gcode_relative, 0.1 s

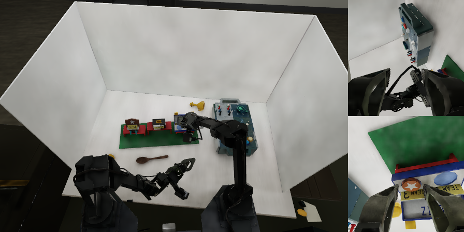R 447 -145 65, 35 -9 -93, 25 97 0, 43. L 173 -108 197, 59 -77 -24, 14 39 -91, 50. Camera -167 -8 1059, 57 -4 -82, -6 -100 1

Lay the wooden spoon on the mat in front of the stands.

T1 G91 G1 X-4.1 Y0.6 Z10.7
T2 G91 G1 X0.0 Y0.0 Z0.0 A0.0 B0.0 C0.0 S50.4
